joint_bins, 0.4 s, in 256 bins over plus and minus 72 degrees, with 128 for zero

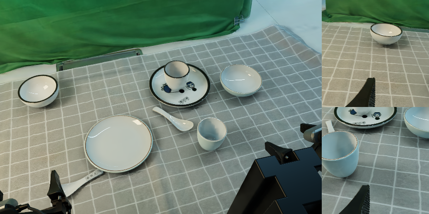R joints 9 11 0 4 16 -9, 172 -256 125, 86 20 -46, 22 -97 0, 99. L joints 5 -1 2 -14 15 7, 180 293 163, 98 0 -22, 2 -99 12, 99. Camera -92 109 661, 61 -16 -77, -26 -97 0

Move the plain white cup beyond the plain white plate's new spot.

155 183 110 125 111 132 255 128 128 128 128 128 128 255
